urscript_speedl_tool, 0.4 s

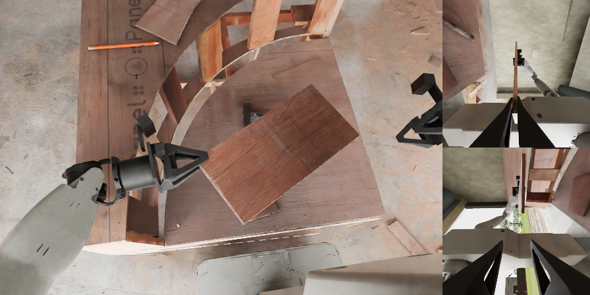R 403 523 243, -94 0 -33, 1 100 -2, 49. L 2 546 189, 97 -1 26, -1 -100 2, 8. Camera 618, 7 93 36, 100 -7 0

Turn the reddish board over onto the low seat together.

speedl(in_tool([0.000, 0.004, 0.000, 0.00, 0.00, -0.01]), a=5) # right
rq_move(112) # right
speedl(in_tool([0.005, 0.007, 0.069, -0.02, -0.39, 0.00]), a=5) # left
rq_move(255) # left
